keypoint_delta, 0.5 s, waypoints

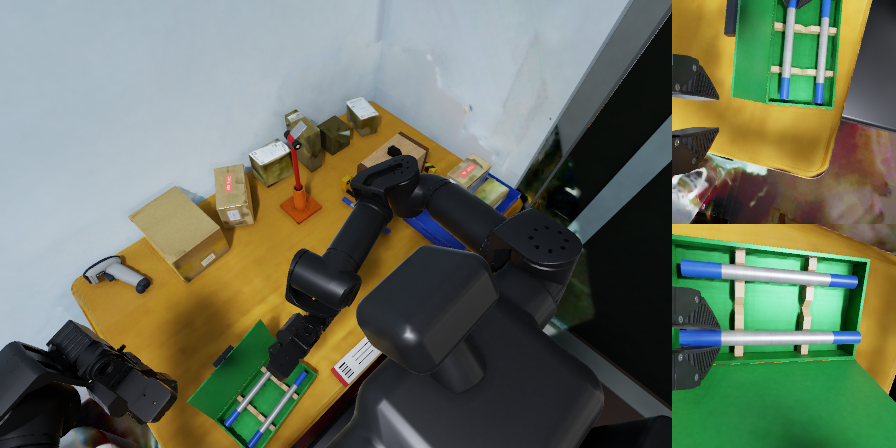R -140 946 241, -40 91 -13, -77 -26 58, 16. L -332 782 120, 7 100 -4, -53 0 -85, 27. Camera 1002, 0 83 56, 100 0 0

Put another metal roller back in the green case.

R498515501485495510510503492 L500499501500500499500501499
